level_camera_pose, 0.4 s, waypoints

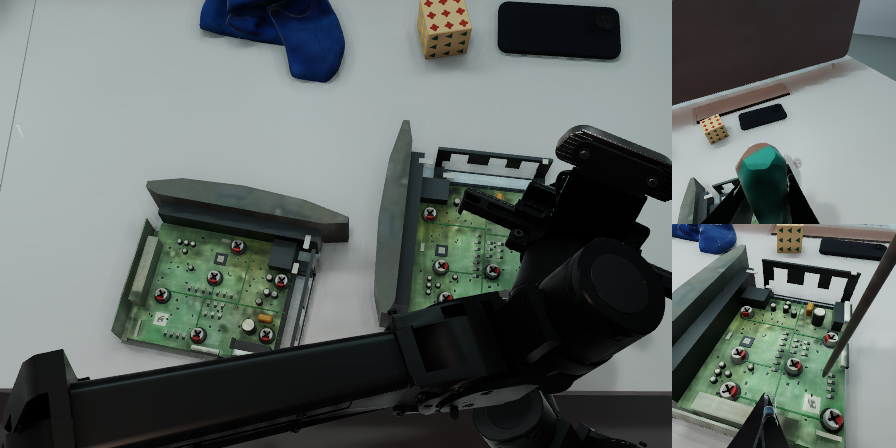R 140 791 223, -13 44 89, 99 1 14, 0. L 191 565 267, 41 31 86, 90 2 -44, 20. Camera 847, -2 93 38, 100 2 0
R535698306487544589599501514000 L548641317541531586590502456020

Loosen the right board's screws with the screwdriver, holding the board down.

R535700305487547587599499516000 L550641326566530569572501431000
